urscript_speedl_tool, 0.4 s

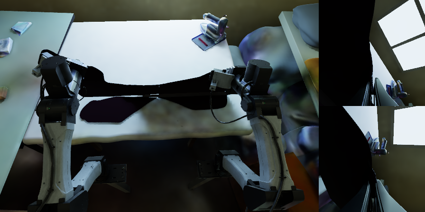R 274 567 464, -8 47 88, 7 -88 48, 8. L -284 504 445, -17 33 93, 50 -78 37, 8. Camera 908, 1 88 48, 100 -1 0

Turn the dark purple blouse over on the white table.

speedl(in_tool([0.001, -0.010, -0.012, 0.02, 0.02, 0.00]), a=5) # right
rq_move(255) # right
speedl(in_tool([-0.002, -0.009, -0.012, 0.01, -0.01, 0.00]), a=5) # left
rq_move(255) # left
